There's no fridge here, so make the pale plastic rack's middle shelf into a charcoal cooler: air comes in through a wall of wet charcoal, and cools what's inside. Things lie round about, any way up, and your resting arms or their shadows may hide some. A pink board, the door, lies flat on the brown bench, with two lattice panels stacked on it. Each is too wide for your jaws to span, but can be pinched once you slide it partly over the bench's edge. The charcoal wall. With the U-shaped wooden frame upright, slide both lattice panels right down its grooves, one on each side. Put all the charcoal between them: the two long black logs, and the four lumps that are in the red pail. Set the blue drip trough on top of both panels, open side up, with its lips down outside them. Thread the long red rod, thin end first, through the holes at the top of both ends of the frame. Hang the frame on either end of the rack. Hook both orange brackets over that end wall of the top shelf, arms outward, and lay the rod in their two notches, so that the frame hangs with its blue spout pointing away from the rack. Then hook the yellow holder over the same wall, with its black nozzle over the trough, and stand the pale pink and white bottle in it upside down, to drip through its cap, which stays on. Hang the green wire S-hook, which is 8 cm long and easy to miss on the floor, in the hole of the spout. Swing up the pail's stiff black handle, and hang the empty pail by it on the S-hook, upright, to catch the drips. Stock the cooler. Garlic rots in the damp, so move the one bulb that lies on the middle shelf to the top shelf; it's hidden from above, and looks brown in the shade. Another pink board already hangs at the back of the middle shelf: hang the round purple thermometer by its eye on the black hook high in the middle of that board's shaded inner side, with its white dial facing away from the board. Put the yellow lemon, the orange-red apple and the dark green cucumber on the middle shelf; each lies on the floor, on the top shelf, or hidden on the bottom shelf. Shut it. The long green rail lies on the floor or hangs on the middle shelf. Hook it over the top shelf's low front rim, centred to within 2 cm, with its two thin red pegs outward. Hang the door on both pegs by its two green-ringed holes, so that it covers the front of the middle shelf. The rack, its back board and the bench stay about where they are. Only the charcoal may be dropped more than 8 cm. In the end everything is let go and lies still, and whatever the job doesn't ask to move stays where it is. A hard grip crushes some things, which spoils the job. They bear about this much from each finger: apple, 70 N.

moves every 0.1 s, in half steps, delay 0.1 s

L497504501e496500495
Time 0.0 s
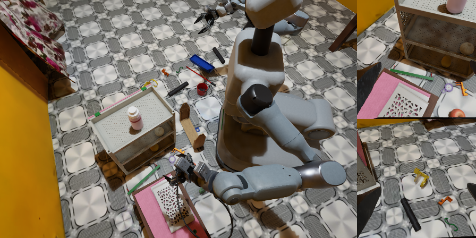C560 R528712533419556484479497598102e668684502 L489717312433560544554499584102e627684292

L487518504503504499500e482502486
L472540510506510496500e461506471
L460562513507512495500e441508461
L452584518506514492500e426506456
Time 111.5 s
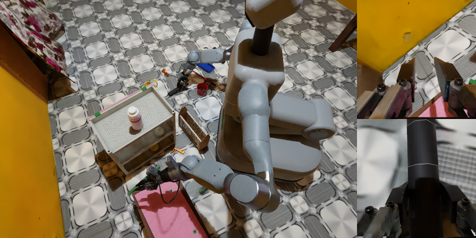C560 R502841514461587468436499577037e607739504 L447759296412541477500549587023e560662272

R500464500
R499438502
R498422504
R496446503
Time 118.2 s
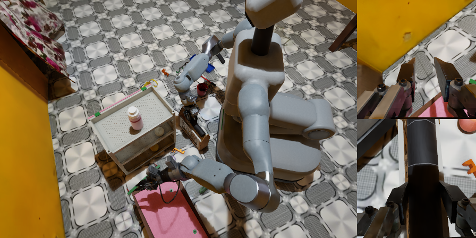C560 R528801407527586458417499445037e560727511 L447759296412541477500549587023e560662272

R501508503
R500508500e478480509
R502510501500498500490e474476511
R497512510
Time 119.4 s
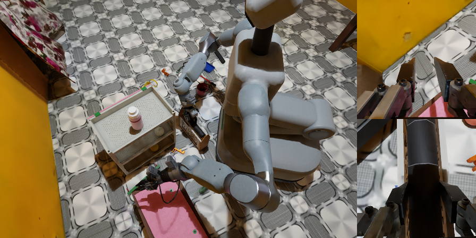C560 R528806408528587458417499444037e555723513 L447759296412541477500549587023e560662272

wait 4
R500500500500500500514
R502500501500500500512
R502500501500500500510
hold
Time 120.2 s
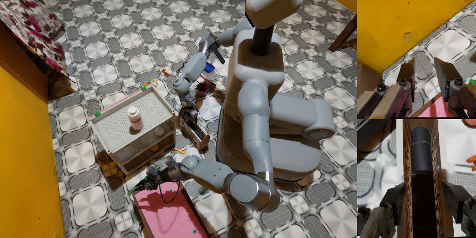C560 R528806407527587458417499444048e555723513 L447759296412541477500549587023e560662272

hold
hold
hold
R493478510
R486454522
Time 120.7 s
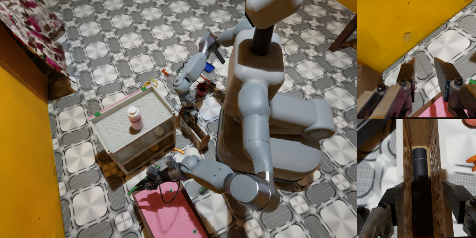C560 R528805408528586458418499443048e555722514 L447759296412541477500549587023e560662272

R478436525
R480428521e479456528
R488412510e470448527
R492400507
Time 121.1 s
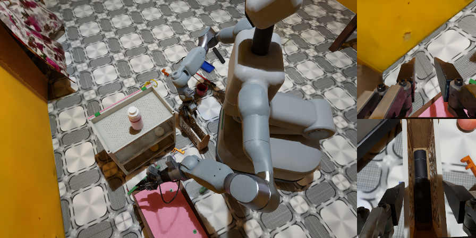C560 R525790412528586458417500444048e552716518 L447759296412541477500549587023e560662272

R497392501501498503513
R496390500501498503512
R496434498499498502508e475458514
R496478500e484472510
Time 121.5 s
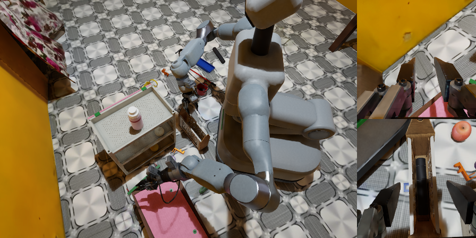C560 R525771411528586458418499443060e548708522 L447759296412541477500549587023e560662272

R499502506
hold
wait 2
R484508519502508501500e506492510
R441534567508526502500e524476532
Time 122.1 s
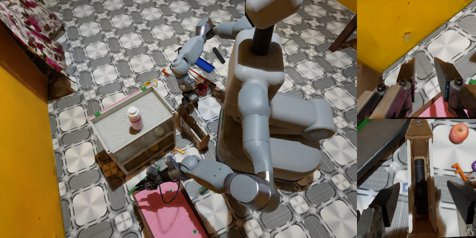C560 R524772413527587458417499445060e549704525 L447759296412541477500549587023e560662272

R387566642518550505500e547456558
R350584724527572509500e570436574
R344582805534586513500e590424579
R411546704523554507500e557452547
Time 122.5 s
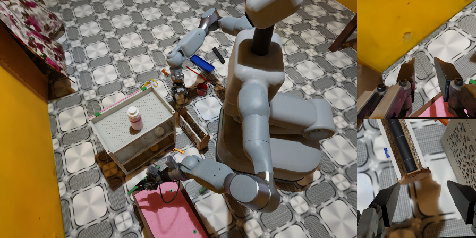C560 R497786453502594466401498488060e560694536 L447759296412541477500549587023e560662272

R432532735524554510500e565450540
R433524816531570518500e589436545
R458516759528552512500e569452533
R490498717522542509500e557462520
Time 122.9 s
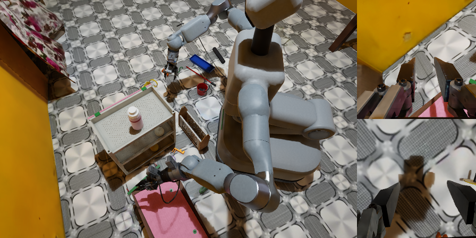C560 R485791505484598487404488526060e575683545 L447759296412541477500549587023e560662272

R500486725522544514500e562460518
R512486717522540509500e557464516
R509494583508516502500e520486506
R499498511
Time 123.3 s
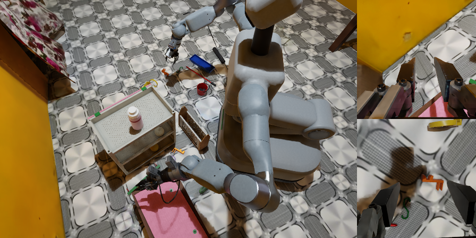C560 R485789538476597502413478544060e584678547 L447759296412541477500549587023e560662272

hold
hold
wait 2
R506512514504500502500e504502500
R523538552513498502500e511506501
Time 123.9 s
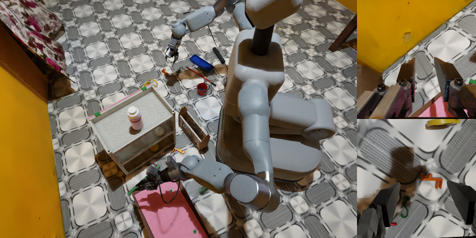C560 R484789538475597503413476544060e585678547 L447759296412541477500549587023e560662272

R555574602522494500500e522510500
R594604649530490498500e533512501
R634618676537486494500e540512500
R674620683539478489500e547508500
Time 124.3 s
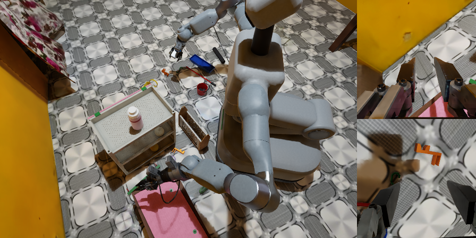C560 R498807565472594521410467529060e590679547 L447759296412541477500549587023e560662272

R709612676535468484500e550504499
R738596658529460479500e552498500
R760574637523458473500e550492499
R769550606514456469500e546486499
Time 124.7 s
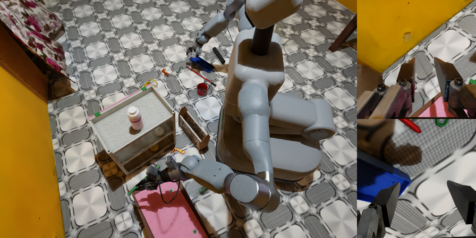C560 R541826596474591533404474495060e599679547 L447759296412541477500549587023e560662272

R763526578504458466500e538482499
R747506557498466465500e531482500
R713490541495474470500e523484498
R663484527494480477500e516486499
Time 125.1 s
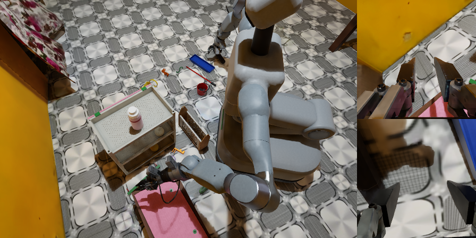C560 R588829607485595526405494468060e606677547 L447759296412541477500549587023e560662272

R604486517497488485500e509490500
R543492508499496493500e504496500
R513498502
hold
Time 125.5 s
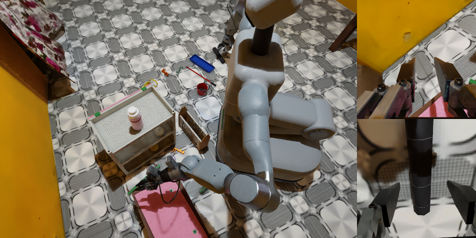C560 R600827609491597524407500463060e607675547 L447759296412541477500549587023e560662272

R504498500
hold
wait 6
R498512504
R499524506
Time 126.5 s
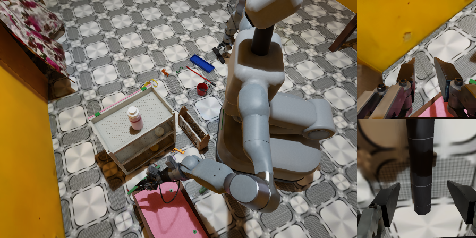C560 R601827609491597524407501463060e607677547 L447759296412541477500549587023e560662272

R496530507
R498528508
R500520509
R501520507
